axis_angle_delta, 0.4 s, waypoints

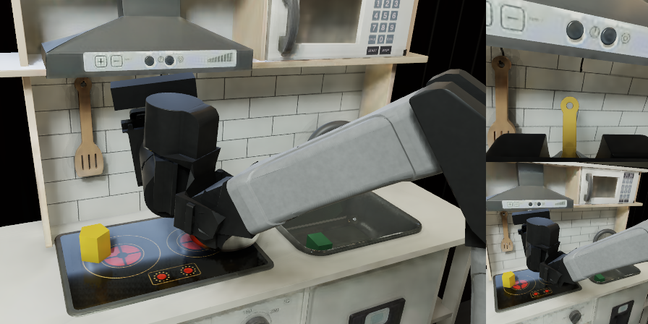R 481 177 134, 98 -19 6, -20 -97 12, 13. Camera -120 346 378, 83 -41 -38, -43 -90 5

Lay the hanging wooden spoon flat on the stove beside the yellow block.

position: -4.2 1.8 -4.6; rotation: 0.26 0.96 0.10 28.1; gripper: 0.0
